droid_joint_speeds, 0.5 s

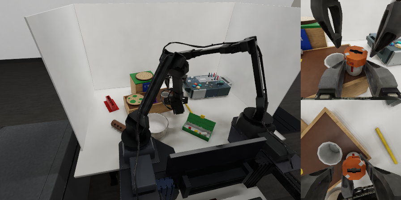R joints 38 27 -7 -1 69 73, 371 -2 154, 1 1 -100, -56 -83 -1, 64. L joints -59 37 39 -48 -71 8, 359 -3 110, 96 -21 -17, -21 -98 2, 37. Camera -402 323 664, 79 -17 -59, -21 -98 0

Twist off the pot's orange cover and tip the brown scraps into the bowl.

[0.00, 0.02, 0.04, 0.00, -0.06, 0.00, 0.07, 0.00, 0.00, 0.00, 0.00, 0.00, 0.00, 1.00]
